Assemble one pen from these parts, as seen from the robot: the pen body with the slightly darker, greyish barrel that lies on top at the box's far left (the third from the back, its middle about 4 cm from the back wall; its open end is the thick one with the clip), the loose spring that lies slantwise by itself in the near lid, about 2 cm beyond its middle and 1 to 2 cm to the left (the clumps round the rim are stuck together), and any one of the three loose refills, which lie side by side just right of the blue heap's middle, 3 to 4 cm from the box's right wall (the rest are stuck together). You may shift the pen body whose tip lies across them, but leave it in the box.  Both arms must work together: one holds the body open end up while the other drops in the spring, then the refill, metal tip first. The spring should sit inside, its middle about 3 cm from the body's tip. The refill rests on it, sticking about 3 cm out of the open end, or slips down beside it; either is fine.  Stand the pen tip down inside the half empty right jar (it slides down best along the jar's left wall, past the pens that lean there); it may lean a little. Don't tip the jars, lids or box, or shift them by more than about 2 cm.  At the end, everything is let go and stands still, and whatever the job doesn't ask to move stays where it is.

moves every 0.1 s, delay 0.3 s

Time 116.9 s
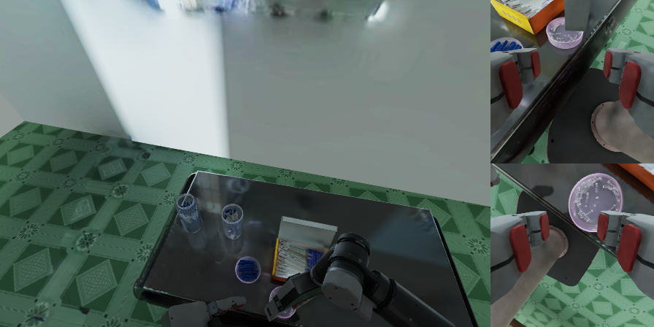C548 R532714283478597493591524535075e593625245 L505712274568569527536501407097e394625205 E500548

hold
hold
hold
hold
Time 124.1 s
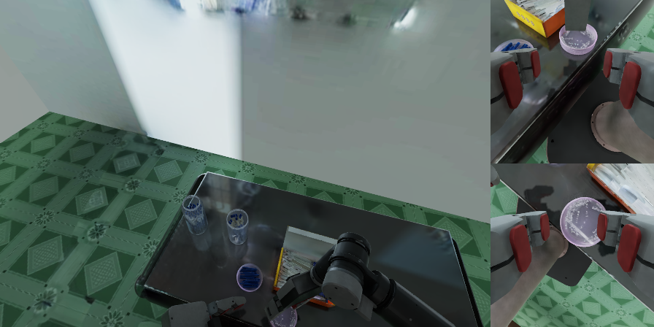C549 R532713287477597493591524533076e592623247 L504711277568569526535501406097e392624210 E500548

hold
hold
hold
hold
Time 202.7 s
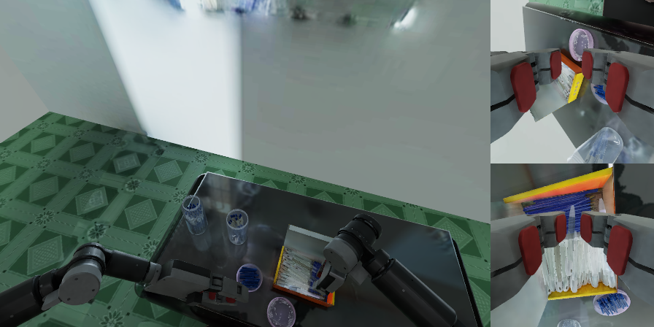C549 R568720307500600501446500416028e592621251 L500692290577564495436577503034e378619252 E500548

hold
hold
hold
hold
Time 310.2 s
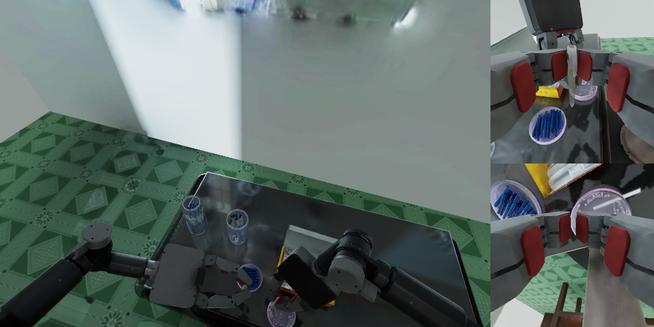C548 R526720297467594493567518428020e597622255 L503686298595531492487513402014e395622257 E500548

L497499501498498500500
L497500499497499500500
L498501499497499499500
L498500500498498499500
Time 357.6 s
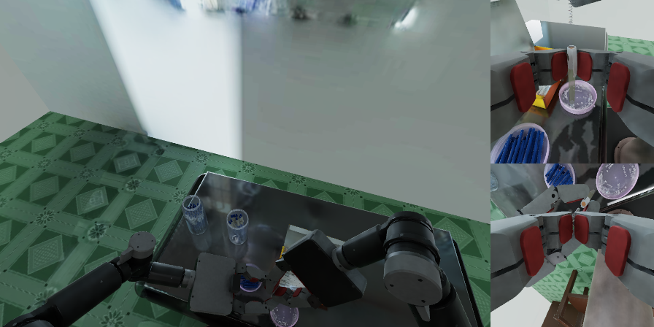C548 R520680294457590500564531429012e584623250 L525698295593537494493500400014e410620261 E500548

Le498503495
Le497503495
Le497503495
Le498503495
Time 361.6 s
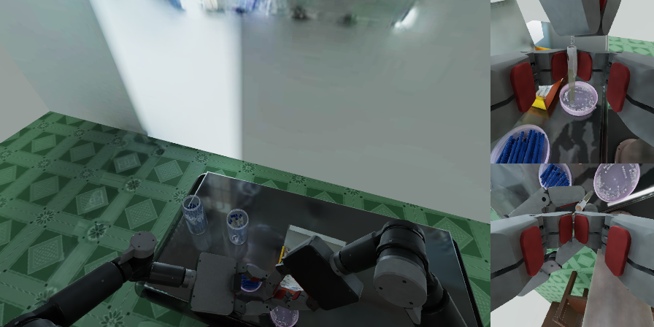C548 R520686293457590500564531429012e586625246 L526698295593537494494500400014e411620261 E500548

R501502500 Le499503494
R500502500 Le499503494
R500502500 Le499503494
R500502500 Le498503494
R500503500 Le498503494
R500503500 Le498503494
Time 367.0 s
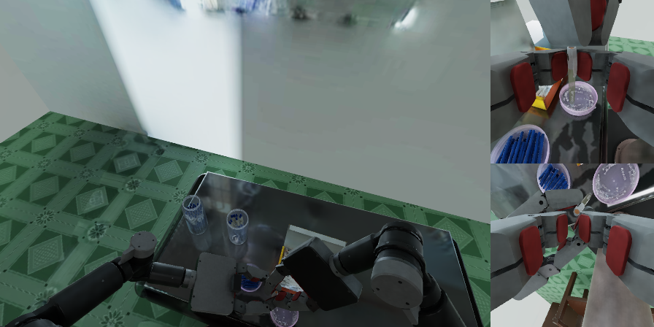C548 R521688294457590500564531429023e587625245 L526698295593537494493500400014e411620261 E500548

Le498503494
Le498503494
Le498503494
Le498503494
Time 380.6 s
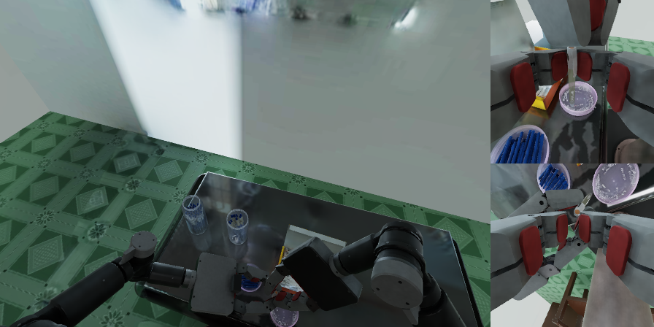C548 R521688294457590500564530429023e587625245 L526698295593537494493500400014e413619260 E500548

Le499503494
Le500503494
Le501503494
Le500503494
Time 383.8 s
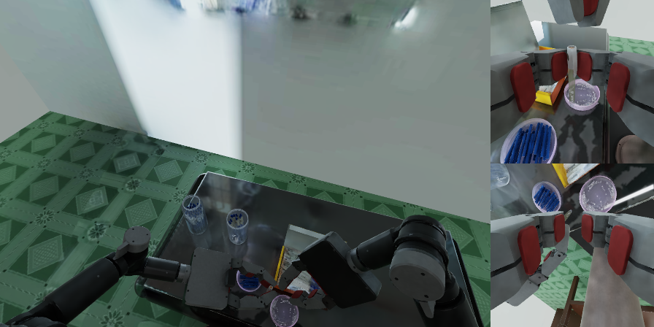C548 R533686295462592502559525423029e587624246 L521695299593537494493501400014e410619262 E500548

R511502505499505497508 L488497509
R510502505499505497500 L489497508
R511503505498505497500 L489497508
R510502505499505497505 L490498508
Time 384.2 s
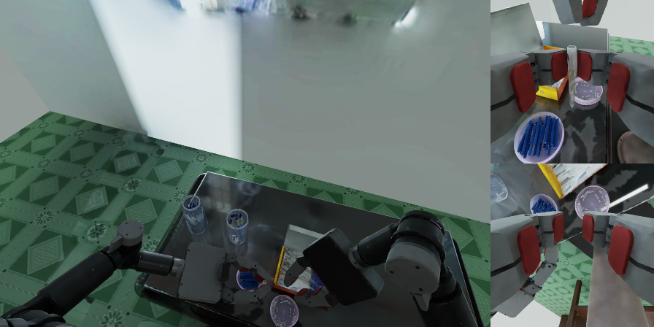C548 R537687297466594502555521419031e586624248 L517694302593537494493501400013e408618264 E500548

R509502505499505497505 L490498508
R510503504498504497500 L488497508e493497503
R511502505499505497500 L488497508
R510502505499505497500 L489498508
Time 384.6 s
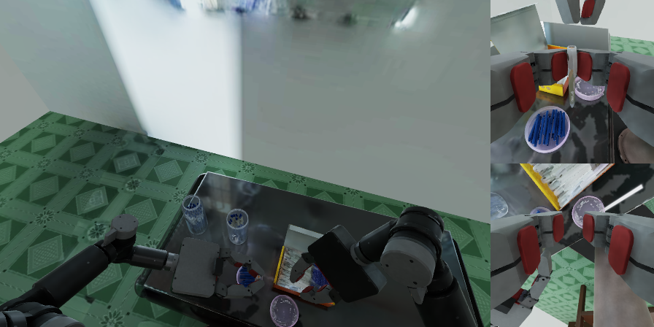C548 R541688299470595502549517415034e586623249 L513693305593537494493501400013e405617267 E500548

R510502505498505497500 L489497509
R510502505499505497500 L489497508e494496504
R510502505499505497500 L495499505e496499499
R511503505498505496505 L499500502
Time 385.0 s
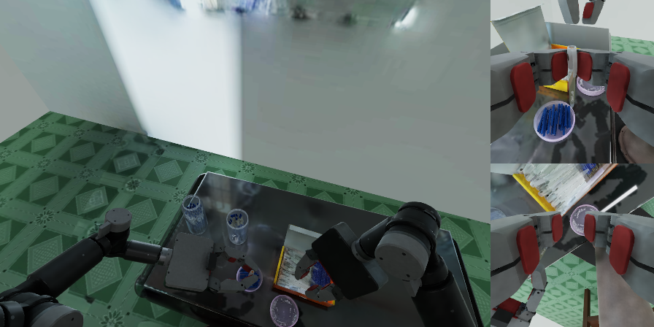C548 R547689301476597502543512411037e585623251 L507692309593537494493501400014e403615270 E500548

R511502505499504496506 Le499503494
R510502505499504497500 Le499503493
R509502504499504498500 Le499503494
R508502503499504498500e506498505 Le499503494
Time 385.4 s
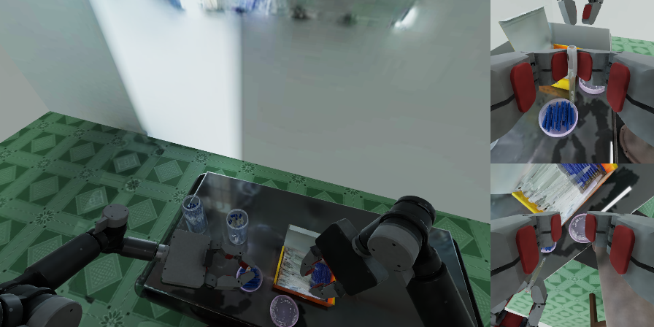C548 R551689303481598501537509408038e585622253 L506691310593537494493500400014e402614272 E500548

R506502503499503498500e506498505 Le499503494
R506501503499502498500 Le499503494
R506501503499503498505 Le499503494
R505501503500503498506 Le499503494
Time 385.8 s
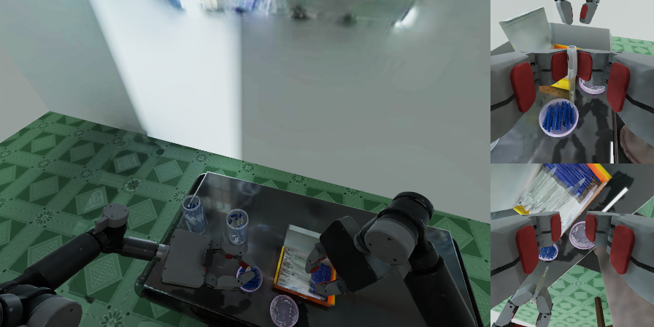C548 R555690305484599501532506405040e586621255 L506691310593537494493501400014e402614272 E500548

R505501502500502499500 Le499503494
R505501502499502499500 Le499503494
R504501502 Le499503494
R503501502500502499500 Le499503494
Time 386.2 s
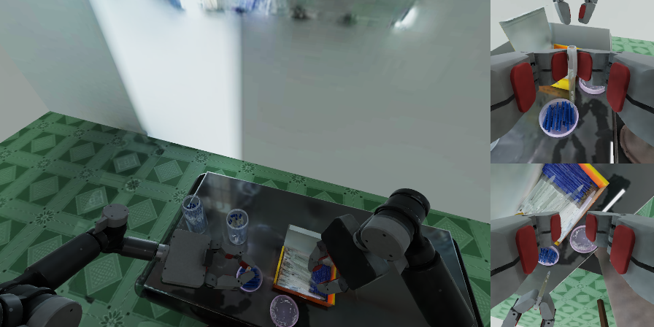C548 R557690306486599500529504404042e586620257 L506691310593537494493501400014e402614272 E500548

R504502501e506499503 Le499503494
R503501501499501499500e507498504 Le499503494
R504501501 Le499503494
R502501501500501499500 Le499503494
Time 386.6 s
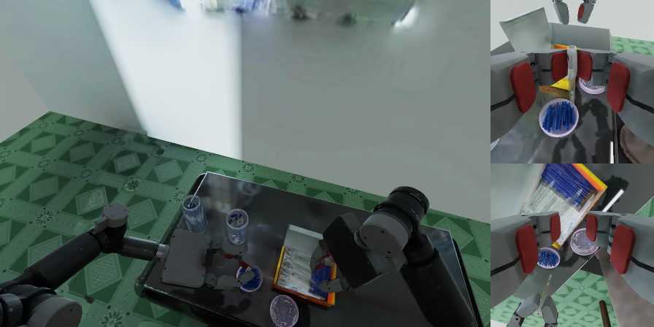C548 R559691306488599500526503403041e587620258 L506691310593537494493501400014e402614272 E500548

R502501501 Le499503494
R502500501500501499500 Le499503494
R502501501 Le499503494
R502501501499502500500 Le499503494
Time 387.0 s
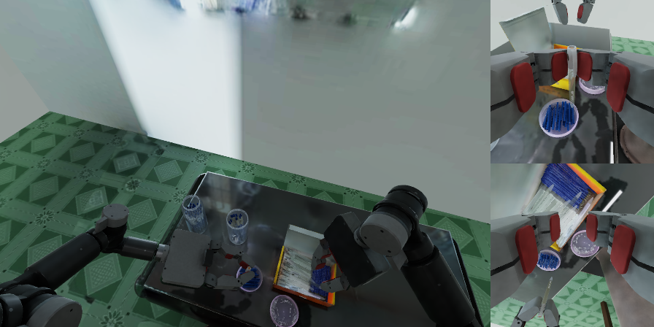C548 R560691307489599499525502403041e588620259 L506691310593537494493501400014e402614272 E500548

R502501501 Le499503494
R502500502500501499500 Le499503494
R503501501 Le499503494
R502501501 Le499503494
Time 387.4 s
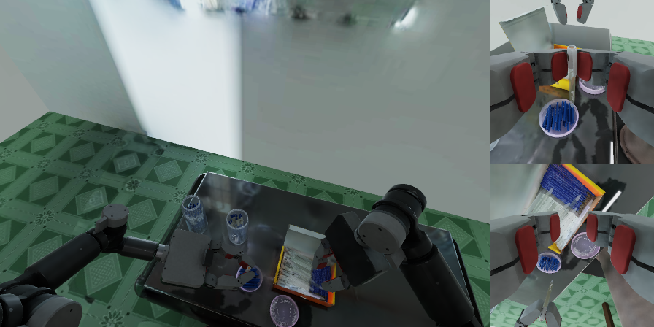C548 R561691307490599499523501403043e588620259 L506691310593537494493501400014e402614272 E500548

R502501501500501499500 Le499503494
Le499503494
Re504498502 Le499503494
Re505498502 Le499503494
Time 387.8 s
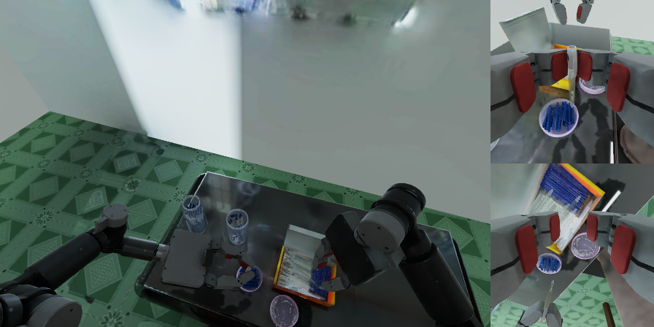C548 R562692307491600499522501403044e588619259 L506691310593537494493501400014e402614272 E500548

Le499503494
Le499503494
Le499503494
Le499503494
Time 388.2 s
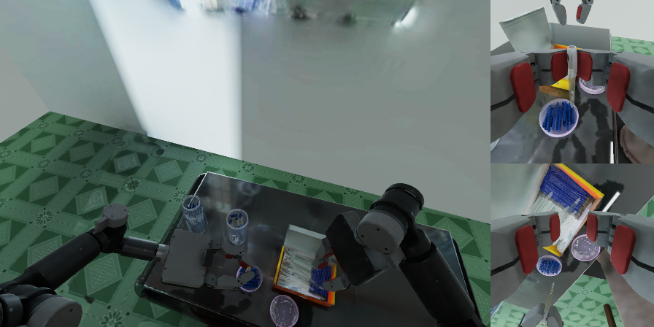C548 R562692307492600499522501402044e589619260 L506691310593537494493501400014e402614272 E500548

Le499503494
Le499503494
Le499503494
Le499507491 B496502500
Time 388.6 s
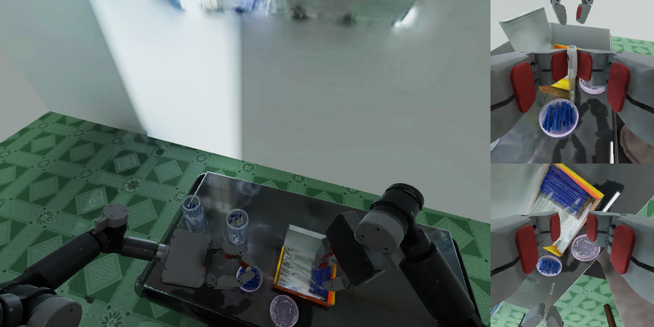C548 R562692307492600499522501402044e589619260 L506691310593537494493501400014e402614272 E500548

Le499507491 B492504500
Le499506491 B488506500
Le499506491 B485508500
Le499506491 B485508500
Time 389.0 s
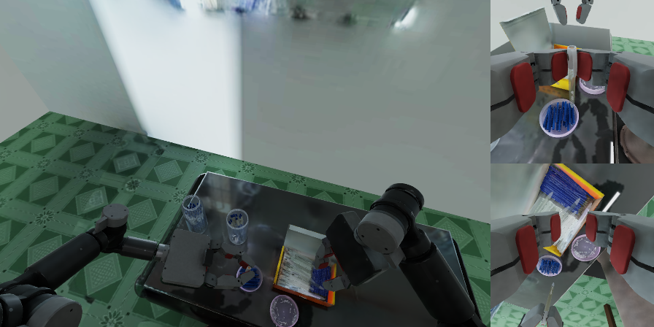C548 R562692307492600499522501402044e588619259 L506691310593537494493501400014e402614271 E500548

Le499506491 B485509500
Le499506491 B485509500
Le499506491 B485509500
Le499506491 B484509500
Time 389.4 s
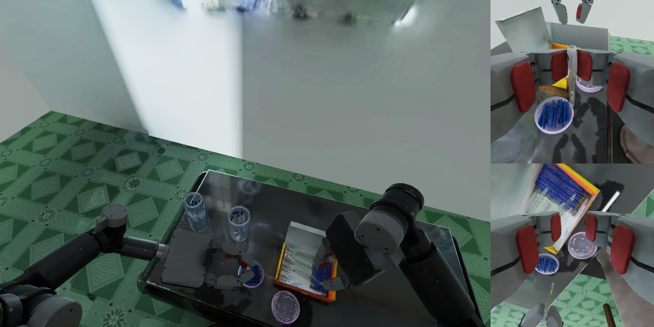C547 R563691309492600499523501403043e591619261 L507690311593537495495501400014e404613271 E500548

Le498506491 B484509500
Le498506491 B484509500
Le499506491 B484509500
Le499506491 B484508500
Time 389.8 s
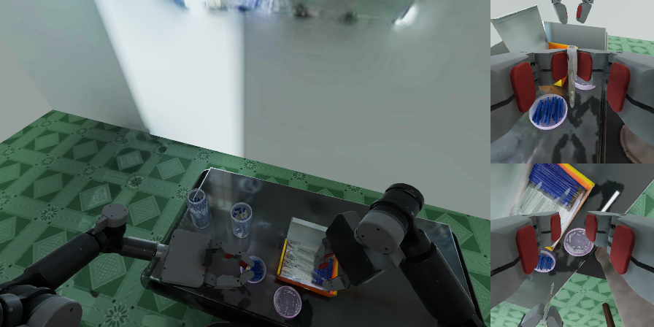C548 R561691308492600499523501403042e588619260 L504690310593537495494501400014e401613271 E500548

Le499506491 B489506500
Le499506491 B493504500
Le499506491
Le499506491
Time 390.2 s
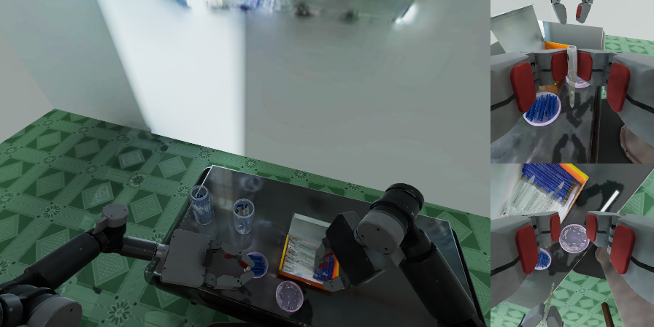C548 R563691307492600499522501403042e591619259 L507690309593537495494501400014e404613270 E500548

Le499506491
Le498506491
Le498506491
Le499506491
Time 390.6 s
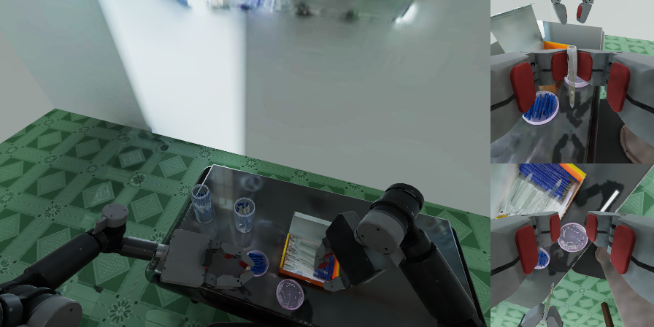C548 R564691307492600499522501403043e591619260 L507690310593537495494501400014e404613270 E500548

Le499506491
Le500506491
Le500506491
R503504504499506500500 Le500506491
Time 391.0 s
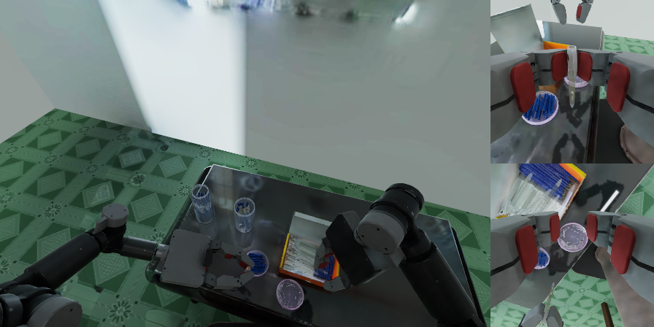C548 R564691307492600499523501403043e591619260 L507690310593537495494501400014e404613270 E500548

R505509507499512499500 Le500506491
R504509506500511499500 Le499506491
R504509506500511499500 Le499506491
R505510507499512499500 Le499506491
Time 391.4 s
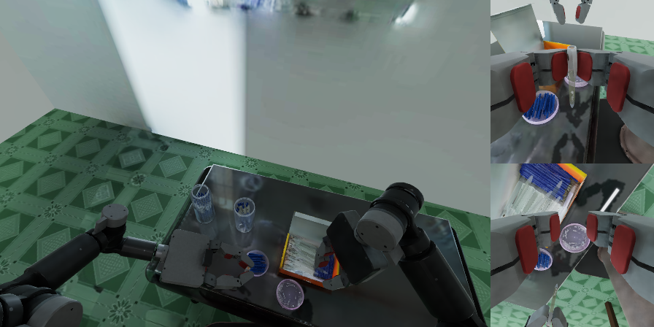C548 R564692309492600499514500401044e591618260 L507690310593537495494500400014e404613270 E500548

R504509506499511499500 Le499506491
R504509507500511499500 Le499506491
R505510508500512499500 Le499506491
R505509506499511499500 Le499506491
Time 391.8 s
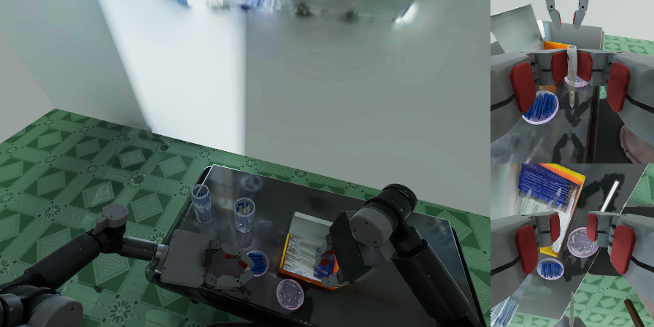C548 R566696311493600499499499400044e590618259 L507690310593537495494501400014e404613270 E500548

R504509506499511499500 Le499506491
R504510507500512499500 Le499506491
R504508506500510499500 Le499506491
R504508506499510499500e504499504 Le499506491
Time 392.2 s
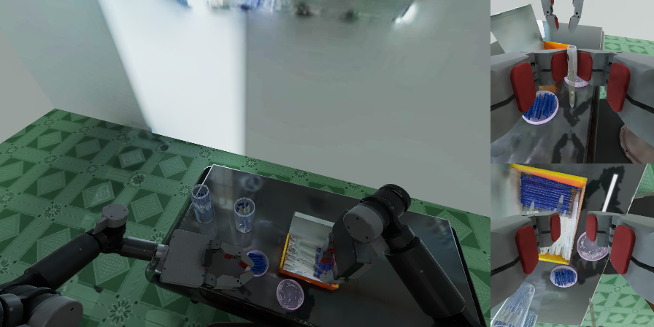C548 R568700315494600500479499402044e589618260 L507690310593537495494501400014e404613270 E500548

R505510507499512499500e505499505 Le499506491
R506509506500511498500 Le499506491
R505509506500511499500 Le499506491
R504510508500512499500 Le499506491
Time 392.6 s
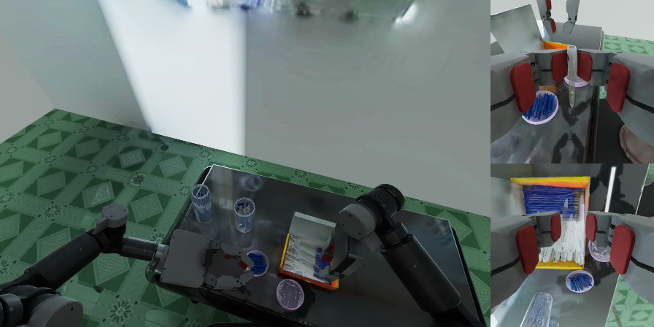C548 R570704318496600501463499407044e588617261 L507690309593537495494501400014e404613270 E500548

R505509507500511499500 Le499506491
R504508505499510499500 Le499506491
R504508506499510499500 Le499506491
R503507506500509499500e505498506 Le499506491
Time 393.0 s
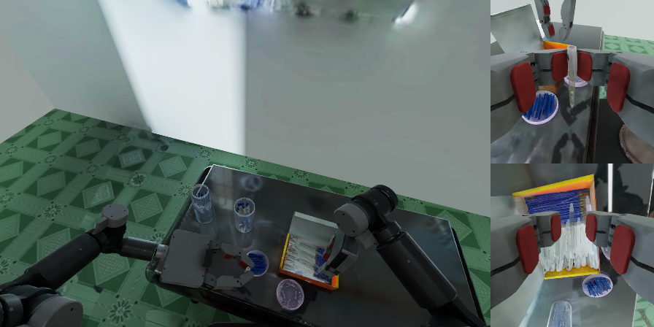C548 R572708321497600501447499415042e588616262 L507690309593537495494501400014e404613270 E500548

R503505504500507499500e507499505 Le499506491
R504505504500506499500 Le500506491
R503506504500506500500 Le500506491
R503506504500506500500 Le499506491
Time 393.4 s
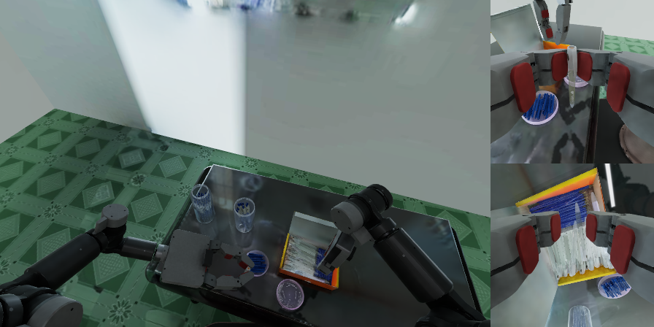C548 R574711323499600501436500423041e589615264 L507690309593537495494501400014e404613270 E500548

R503505504499506499500 Le499506491
R502504503499506499500 Le499506491
R501503503500504500500 Le499506491
R501503502500509500500 Le499506491
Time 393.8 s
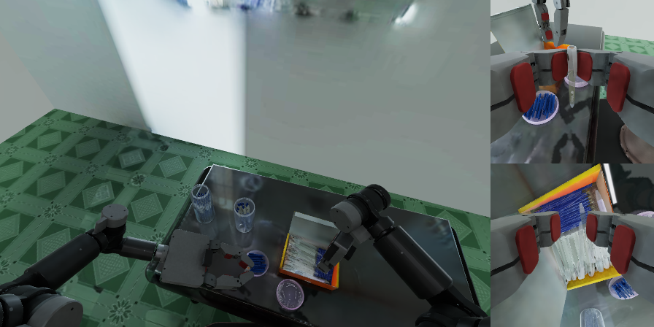C548 R575713325500600500429500429041e589614265 L507690310593537495494500400014e404613270 E500548

R501503501500515500500 Le499506491
R500502501500516500500 Le499506491
R500502501500516500500e502499502 Le499506491
R500503502500516500500e503500502 Le499506491
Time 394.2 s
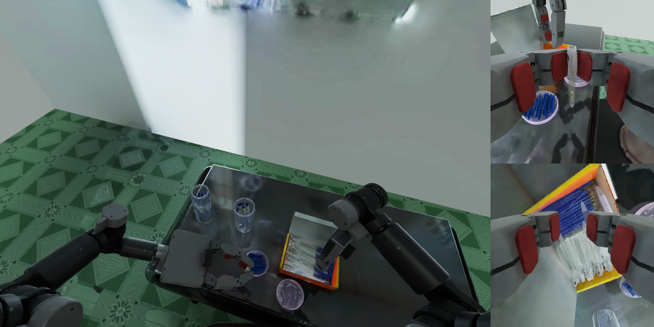C548 R575714325500600500421500438043e588614266 L507690310593537495494501400014e404613270 E500548

R502503502500516500500 Le499506491
R500502502500515500500 Le499506491
R500502501500514500500 Le499506491
R500502500500509500500 Le499506491
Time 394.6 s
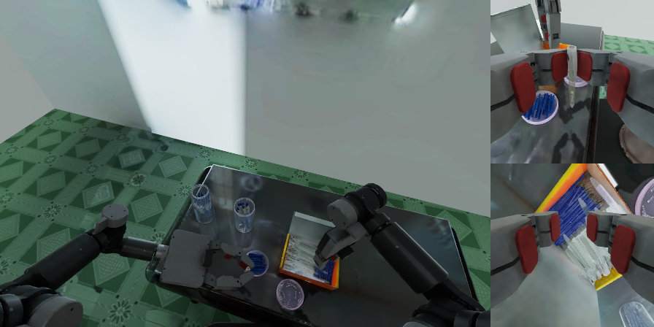C548 R575715326499600500407500463043e588613267 L507690309593537495494501400014e404613270 E500548

R500502501500509500500 Le499506491
R501502501500513500500 Le499506491
R500501501500510500500e505500503 Le499506491
R500502501500510500500e506500504 Le499506491
